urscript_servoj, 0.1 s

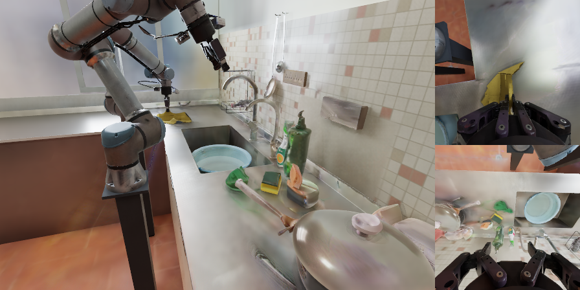R joints 46 -126 110 -95 -70 -41, 377 -338 635, 49 -1 -87, -2 100 -2, 88. L joints 125 -92 131 -124 -94 46, 236 585 284, -2 -10 -99, 17 98 -10, 9. Camera 130 -1134 701, 25 89 -38, 96 -28 0
servoj([0.7973, -2.2068, 1.9221, -1.6624, -1.2297, -0.7193]) # right
rq_move(0) # right
servoj([2.1788, -1.6057, 2.2872, -2.1721, -1.6379, 0.7960]) # left
rq_move(228) # left

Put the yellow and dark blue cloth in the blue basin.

servoj([2.1509, -1.6590, 2.2704, -2.1037, -1.6406, 0.7682]) # left
rq_move(254) # left
